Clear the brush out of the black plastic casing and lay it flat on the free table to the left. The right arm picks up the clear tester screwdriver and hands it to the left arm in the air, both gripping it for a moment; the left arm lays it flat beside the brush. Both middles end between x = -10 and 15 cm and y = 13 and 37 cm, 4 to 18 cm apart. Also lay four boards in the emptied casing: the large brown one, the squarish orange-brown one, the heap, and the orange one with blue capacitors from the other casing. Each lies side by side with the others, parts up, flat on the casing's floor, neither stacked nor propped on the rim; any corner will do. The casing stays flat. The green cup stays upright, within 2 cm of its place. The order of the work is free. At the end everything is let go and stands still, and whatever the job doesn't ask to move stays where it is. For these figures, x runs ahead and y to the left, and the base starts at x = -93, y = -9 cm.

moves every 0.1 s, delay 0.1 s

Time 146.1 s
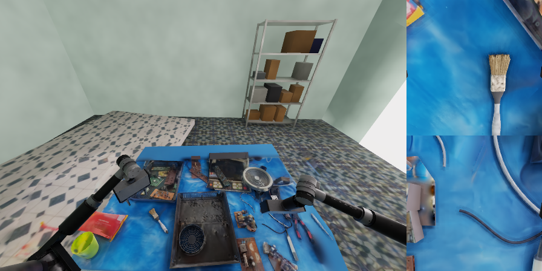C532 R582680347501594534600499499082e663613285 L414671364490599510571500570081e377639292 E500532

R428528421477494500500e437546509
R447516435482496499500e449535502
R466507458488497500500e467521499
R485501485496498501500e488508499
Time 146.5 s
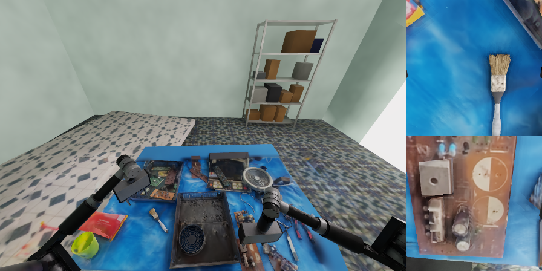C532 R556691318500600503600499506082e640630290 L414671364490599510571500570081e377639292 E500532

R497500497
hold
hold
hold
R502502495500500500483
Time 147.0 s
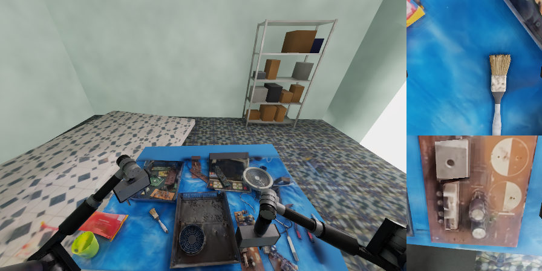C532 R554691315500600501600500507082e637633288 L414671364490599510571500570081e377639292 E500532

R503504490500500500483
R504505487500500500495e498516479
R503503492e494519477
R501505490499500500482
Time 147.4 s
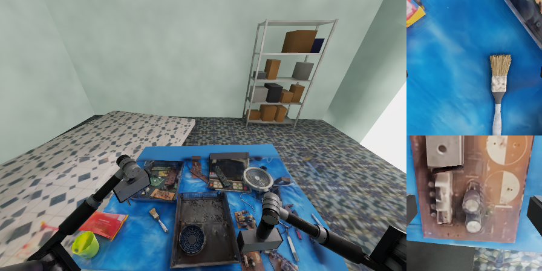C532 R555693312500600501600500507067e638636284 L414671364490599510571500570081e377639292 E500532

R502507489499500500482
R502504493500500500494e497511484
R501505497500500500482e494513483
R498508497499500501482
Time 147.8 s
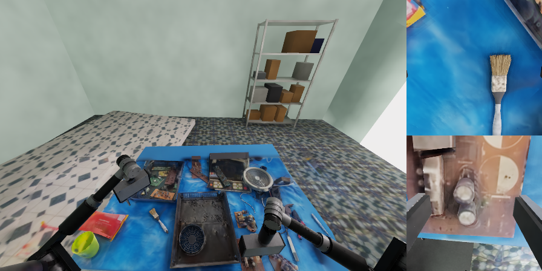C532 R556695309501600501600499507044e637640278 L414671364490599510571500570081e377639292 E500532

R499508499500500500494
R500508500
R500507500e495508488
R500507499e494509486
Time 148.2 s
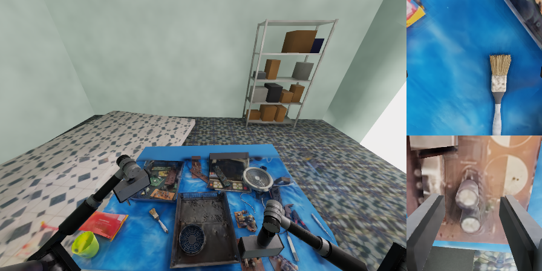C532 R556698309500600501600499507033e636642275 L414671364490599510571500570081e377639292 E500532

R499506498
R500505499
R500504500
R500503500
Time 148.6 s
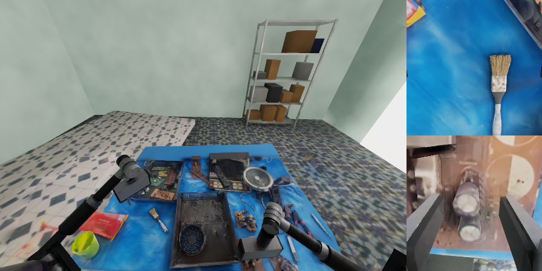C532 R556701309500600501600500507032e635644272 L414671364490599510571500570081e377639292 E500532

R500501500500500500468e496504494
R500500500500500500468e496504494
R499500499499500500487
R500500499499500500487
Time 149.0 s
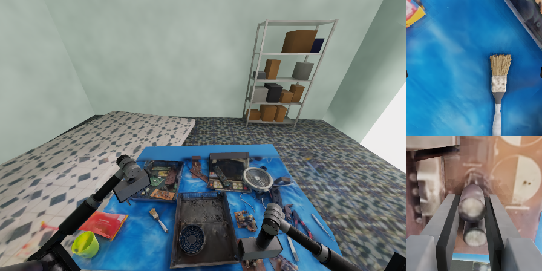C532 R556702309500600501600499507014e634645270 L414671364490599510571500570081e377639292 E500532

R500499500500500500487
R500488500
R499476500
R497465503
